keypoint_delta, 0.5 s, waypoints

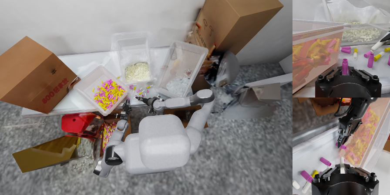R -119 1117 426, -71 55 45, -64 -77 -6, 9. L -207 1191 434, 8 30 95, 100 0 -8, 14. Camera 1210, -2 93 35, 100 2 0

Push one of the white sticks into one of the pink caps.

R418473522527534475538571448 L500500500486500501514500499
